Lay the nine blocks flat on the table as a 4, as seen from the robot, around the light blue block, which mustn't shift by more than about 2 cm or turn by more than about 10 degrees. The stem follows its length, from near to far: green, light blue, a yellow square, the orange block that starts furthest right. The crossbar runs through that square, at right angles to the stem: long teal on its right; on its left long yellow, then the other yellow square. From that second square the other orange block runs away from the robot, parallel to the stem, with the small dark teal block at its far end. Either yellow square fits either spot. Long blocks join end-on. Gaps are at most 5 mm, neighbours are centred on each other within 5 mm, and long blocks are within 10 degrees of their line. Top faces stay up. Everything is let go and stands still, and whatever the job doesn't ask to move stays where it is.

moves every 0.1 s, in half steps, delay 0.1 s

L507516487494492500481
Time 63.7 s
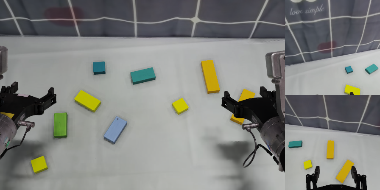C564 R553677339487559579599502515071e576668215 L443675341513557581599501483071e419668217

L514530473490486501481
L526548466488486499487
L524560466488486499500
L520554473490490499500e521502477
L518556475490490499500e513500479
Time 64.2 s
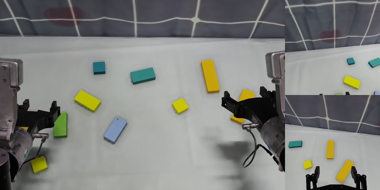C564 R553677339487559579599502515071e576668215 L447686335503564576600500495052e428670213

L513556477490490501500
L517554477490492499500
L509532485494494498500
L509526487496496498500
L507526489496494498500e494498494
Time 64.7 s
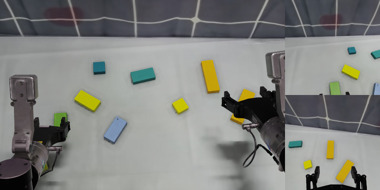C564 R553677339487559579599502515071e576668215 L449695331498569573600500502052e431670209

L507528487496494498500e490498497
L503522492496496502500
L505520492
L507516491498498498500
L505516492498498498500
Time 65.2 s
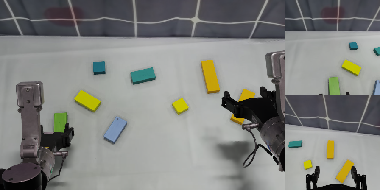C564 R553677339487559579599502515071e576668215 L450700329496571571600500506052e431670208

L503516492496496500500e484498503
L504516494e480498505
L502508500
hold
hold
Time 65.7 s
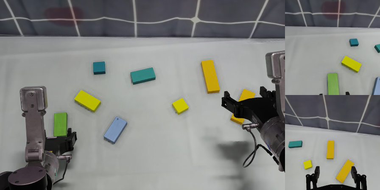C564 R553677339487559579599502515071e576668215 L451703327495572569600500507052e429670209

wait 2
L497504518
L496510534
L497518544
L495524546
L496530532e482500533
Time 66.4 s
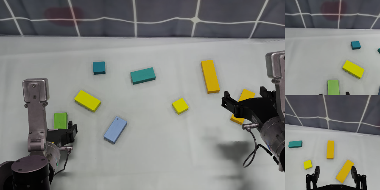C564 R553677339487559579599502515071e576668215 L450707335495572569600500507052e429671214

L499532520e479498521
L498526506498500500490
L500516502498500500490
L500508500500500500468
L502502500500500500473
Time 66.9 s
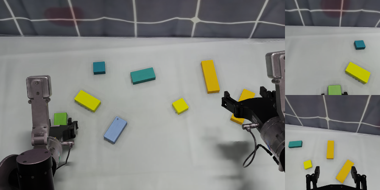C564 R553677339487559579599502515071e576668215 L450712338494572569600500508035e427671218

L502500500500500500482
L502502500500500500488
L502502500500502498488
L502502498500502498488
L500474498
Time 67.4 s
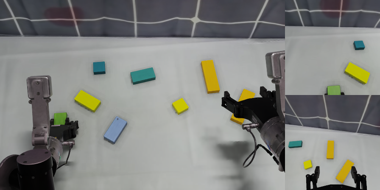C564 R553677339487559579599502515071e576668215 L450712338495572569600500507029e427671218

L500448498
L500454504
L500478506
L500496502
hold
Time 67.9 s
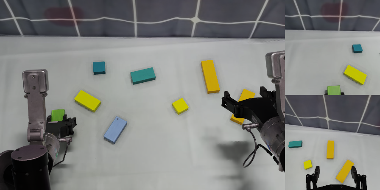C564 R553677339487559579599502515071e576668215 L450706337495572569600500507029e427671218

hold
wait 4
L513494491500512500490
L527488482500526500490
L540488467500534502490
L547490459500534504490
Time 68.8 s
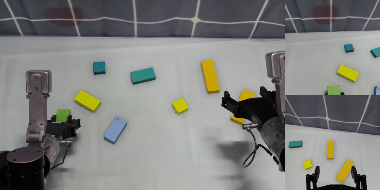C564 R553677339487559579599502515071e576668215 L455703335506571570600499493030e421669218

L555494454498534502490
L555496456498534502490e434474504
L530500474500520502490e449478509
L523502478502518504490
L530504476500520502490
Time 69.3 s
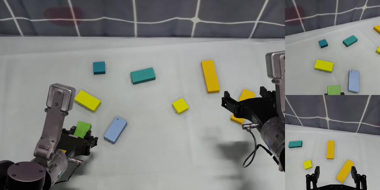C564 R553677339487559579599502515071e576668215 L466702326522572566595499469030e409664218

L532504474500520502490
L519502485500512502490
L513508487500510500490e473484512
L513512489500512500490e469482516
L509514489500512502490
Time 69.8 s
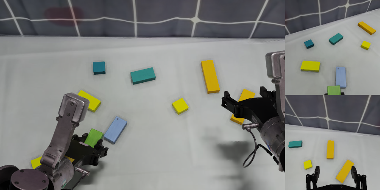C564 R553677339487559579599502515071e576668215 L472702322530571563590499457030e403661219

L509512491500508502490
L507512491500508502490
L507512491498508502490
L505512492498506502490
L505510492500506502490
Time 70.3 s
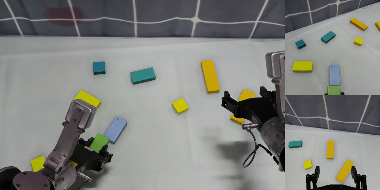C564 R553677339487559579599502515071e576668215 L475704320534572561587499451030e400659221

L502508494e486490507
L498506498e490492507
L496504500
L496504500
L498504500
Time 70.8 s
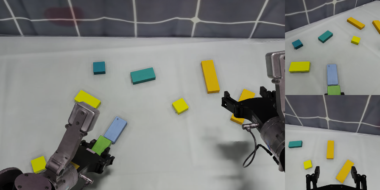C564 R553677339487559579599502515071e576668215 L476705320535572560586500450030e399658222

L498504500
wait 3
L498506498
L498512498
L500516498
L502516496
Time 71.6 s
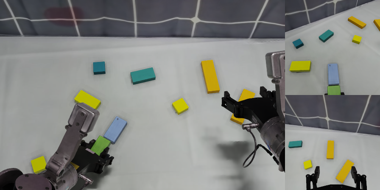C564 R553677339487559579599502515071e576668215 L475707320535572561587500450030e399658222

L502516498
L502518500
L502514500
L506510502
L508508503
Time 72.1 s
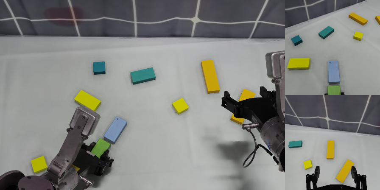C564 R553677339487559579599502515071e576668215 L475710320534572560587501450030e399658222

L508506505
L506504506
L506502506
L506500504
L504500502
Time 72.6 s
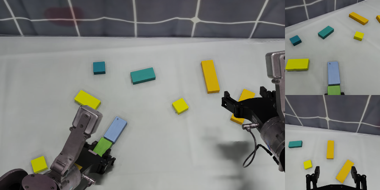C564 R553677339487559579599502515071e576668215 L476712321534572560587500450030e400659223

hold
L504500500500502500518
L504500500500502500518
L502500500500500498514
hold
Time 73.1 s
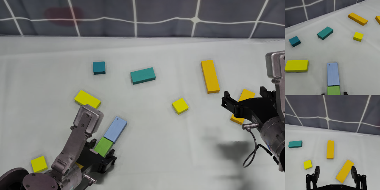C564 R553677339487559579599502515071e576668215 L477711321535572560586500449046e400659223

hold
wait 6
L500472500
L500446500
L517442513498512502505
L536456522494524504505
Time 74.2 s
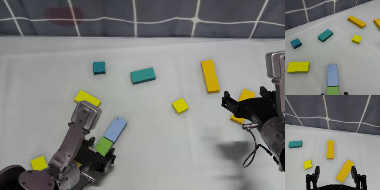C564 R553677339487559579599502515071e576668215 L478705321537573557585499447047e400659227

L551468539496526506500
L559478544498522504500
L559484540498520504500
L557490538498520504500e518482589
L561494542498520504500e520474595
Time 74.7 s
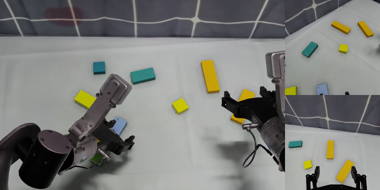C564 R553677339487559579599502515071e576668215 L491701329545577546572499431051e405658245

L555494540498518506500
L559496540498520506500
L561502538498520504500
L555502538498518504500
L534500524500510504500e519470551
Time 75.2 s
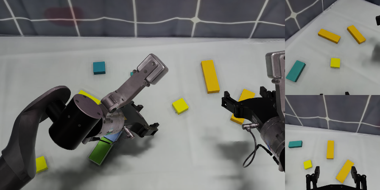C564 R553677339487559579599502515071e576668215 L505702338549580535560499420051e412652263

L525500520500508504500e513470543
L523504519500510504500
L525504520500510504500
L523502517500508502500
L519502513500506502500
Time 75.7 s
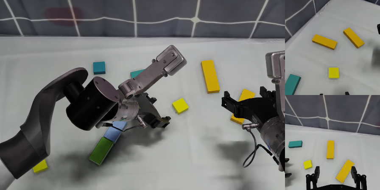C564 R553677339487559579599502515071e576668215 L511703342550581531554499416051e416646272

L515502511
L515502509500506502500
L514502507500506502500e510478523
L515500509e509478521
L511500509502504502500
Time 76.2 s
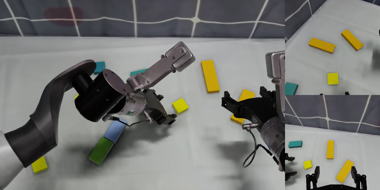C564 R553677339487559579599502515071e576668215 L514704344550582529551499414051e419643276

L506500506
hold
hold
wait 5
L516504507
L533510516
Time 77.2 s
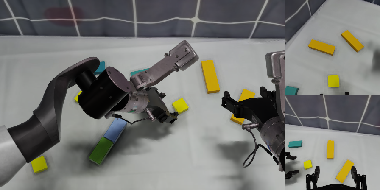C564 R553677339487559579599502515071e576668215 L516704345550582529550500413051e422642278

L541520519
L539526519
L527532514
L517534509
L504528504500500502492
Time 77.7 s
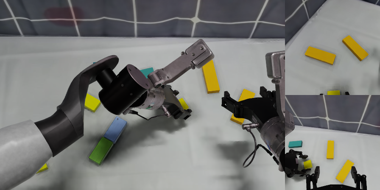C564 R553677339487559579599502515071e576668215 L524710349550582529550500413051e430642281

L500520498500500502492
L500510498498500500468
L500506498498500500472
L500502498500500500482
L500500498500500500488
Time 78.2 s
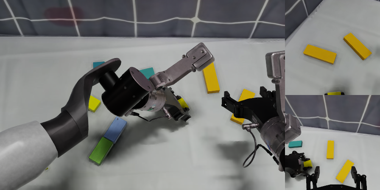C564 R553677339487559579599502515071e576668215 L524713349550582528550500413029e432642281

L500502500500500500488
L498502500500500500488
L500474500
L500446498
L500454504
L500480506
L498500502
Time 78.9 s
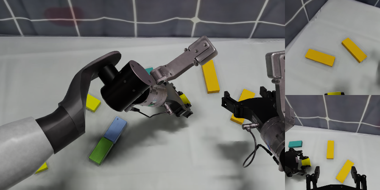C564 R553677339487559579599502515071e576668215 L525706349550582528549500413029e430642280

hold
L476492500500484500490
L454486499500470500490
L437486490498468498490
L433488486498470498490
L439492490500476498490
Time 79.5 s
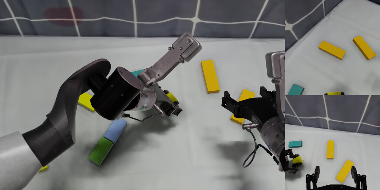C564 R553677339487559579599502515071e576668215 L513703349542582539567501426029e424647274

L441496490500478498490e462518466
L431498491500474500490e460516465
L435498494500478500490
L445512492498478498490
L447520493500478500490
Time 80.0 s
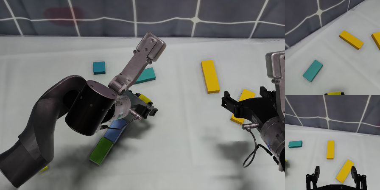C564 R553677339487559579599502515071e576668215 L498703347534582547581500441029e416653265

L453524491500480500490e476508474
L465516492500486500490e475498488
L480514497500494502490
L496514498
L500516498
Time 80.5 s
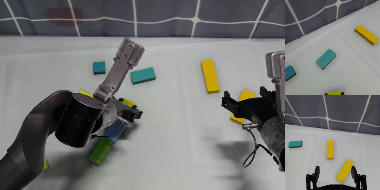C564 R553677339487559579599502515071e576668215 L491707346529582550586500450029e413654261

L500516498
L500518498e489488509
L498518498e487486511
L492512501
L494510498
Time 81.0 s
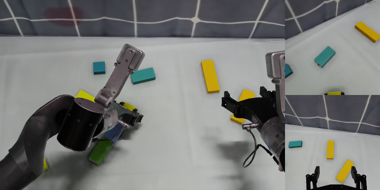C564 R553677339487559579599502515071e576668215 L491711346529582550586500450029e412653262

L496512494
L493510492
L495508492
L498504494
L498502496e490492505
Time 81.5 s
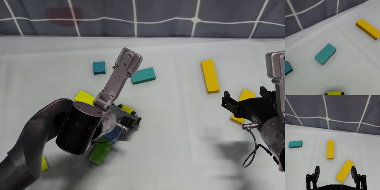C564 R553677339487559579599502515071e576668215 L490712344529582550586500450029e411653261

Le490490507
hold
L500500502500500500518
L500500500500500500518
L500500500500500500514
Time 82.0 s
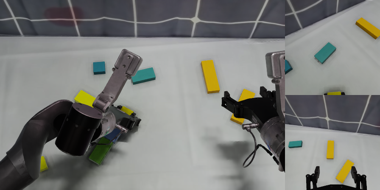C564 R553677339487559579599502515071e576668215 L490713344529582549586500450043e410652262

hold
hold
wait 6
L500472500
L500446500
L503442516502516498510
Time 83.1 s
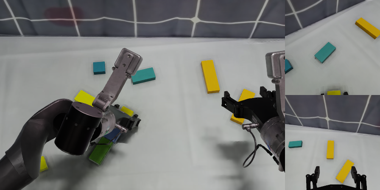C564 R553677339487559579599502515071e576668215 L490708344528583549586500450046e409649264

L504458526502532498510
L495472548502538502507
L496480562502538504500e492418567
L494488569502534504500
L492496563502528504500
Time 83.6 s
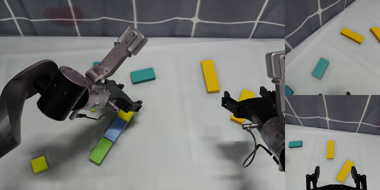C564 R553677339487559579599502515071e576668215 L492701354544582537566499425055e407637274

L499502548500524502500
L502500528500514502500
L499504522500510502500
L503508520500512500500
L501508522500512500500
